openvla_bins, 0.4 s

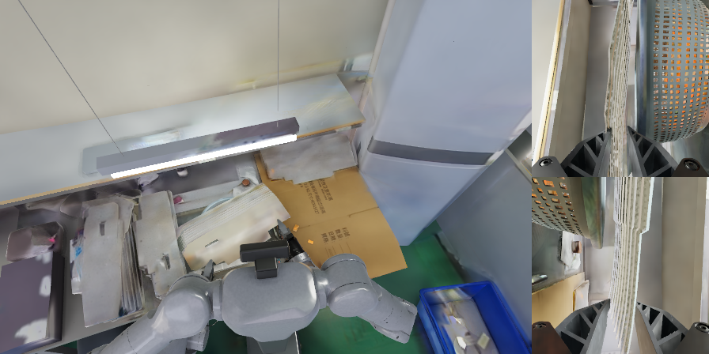R 50 180 1272, -43 -80 41, 3 -47 -88, 17. L -206 309 1182, 16 -87 47, -1 48 88, 13. Camera 1273, -3 -54 -84

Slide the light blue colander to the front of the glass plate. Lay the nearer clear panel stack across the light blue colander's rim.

128 128 128 128 128 128 0 128 128 128 128 128 128 0
